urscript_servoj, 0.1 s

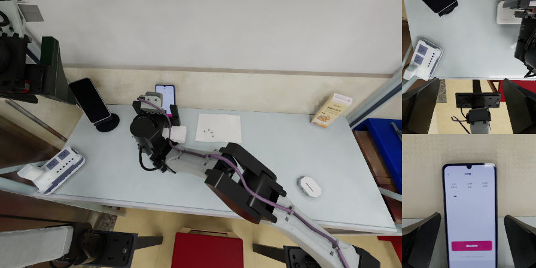R joints 61 159 120 45 64 -3, 443 182 87, 100 -4 5, -4 -100 -4, 86. L joints 10 85 109 -87 5 9, 273 345 300, 47 -1 -88, -2 -100 1, 86. Camera 50 6 541, 52 6 -85, 7 -100 -3
servoj([1.0712, 2.7668, 2.0862, 0.7940, 1.1126, -0.0603]) # right
rq_move(3) # right
servoj([0.1706, 1.4753, 1.8976, -1.5116, 0.0955, 0.1586]) # left
rq_move(2) # left

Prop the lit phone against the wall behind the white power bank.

servoj([1.1229, 2.6684, 1.9663, 0.7758, 1.1675, -0.0555]) # right
rq_move(0) # right
rq_move(0) # left
